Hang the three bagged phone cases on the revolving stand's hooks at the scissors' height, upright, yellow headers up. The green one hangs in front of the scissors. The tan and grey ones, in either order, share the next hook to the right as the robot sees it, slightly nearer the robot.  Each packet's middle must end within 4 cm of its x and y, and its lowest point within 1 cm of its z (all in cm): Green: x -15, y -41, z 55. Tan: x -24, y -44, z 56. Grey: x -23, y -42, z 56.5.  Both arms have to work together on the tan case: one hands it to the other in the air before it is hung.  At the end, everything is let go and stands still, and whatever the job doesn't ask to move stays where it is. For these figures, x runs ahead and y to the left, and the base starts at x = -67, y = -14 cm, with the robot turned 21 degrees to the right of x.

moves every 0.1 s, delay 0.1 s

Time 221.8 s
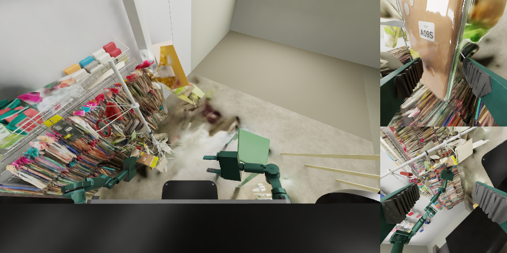C559 R526677298412544519527579445080e591629216 L403759326514572568488569429059e394636260 E500560

L500501500500500500495
L500501500500500500495
L500501500500500500495
L500501499500500500495
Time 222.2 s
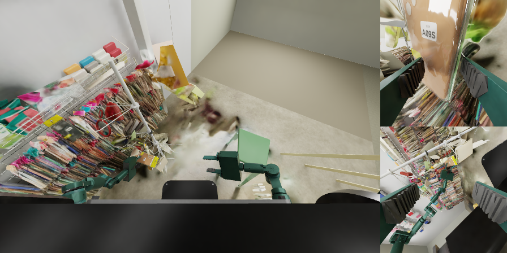C559 R526677298412544519527579445080e591629216 L403759327514572568488569429054e395636261 E500560

L500501499499500500495
L500502500499500500495
L499502499
L499501499
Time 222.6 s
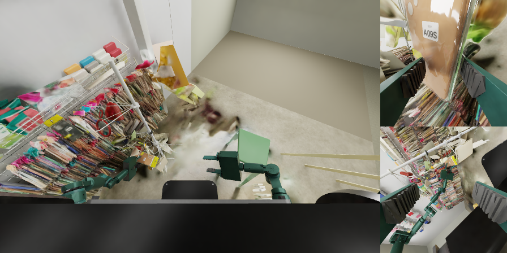C559 R526677298412544519527579445080e591629216 L403758327514572568489570429052e394636261 E500560

L499501499500500501509
L499502499
hold
hold
